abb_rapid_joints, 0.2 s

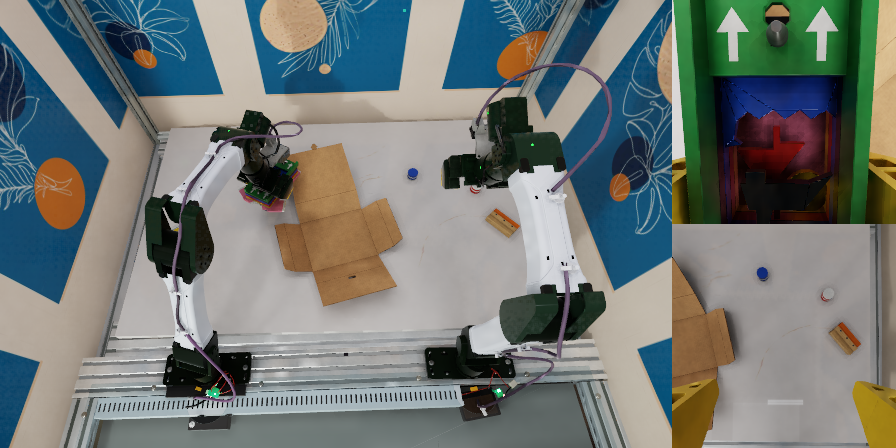R joints 1 83 98 -76 0 0, 327 -299 287, 47 0 -88, 1 -100 1, 93. L joints -16 117 104 -62 4 12, 435 170 125, 23 -14 -96, -48 -88 1, 80. Camera -170 -9 956, 50 1 -86, -2 -100 -2
T_ROB_R: MoveAbsJ [1.5,83.4,98.4,-76.2,0.3,0.1], vmax, fine, tool0;
T_ROB_R: g_MoveTo 93.0;
T_ROB_L: MoveAbsJ [-15.9,116.8,104.5,-62.2,3.7,12.2], vmax, fine, tool0;
T_ROB_L: g_MoveTo 79.7;

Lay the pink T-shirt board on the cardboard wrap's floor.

T_ROB_L: MoveAbsJ [-19.7,111.2,101.4,-62.2,6.1,17.4], vmax, fine, tool0;
T_ROB_L: g_MoveTo 69.2;
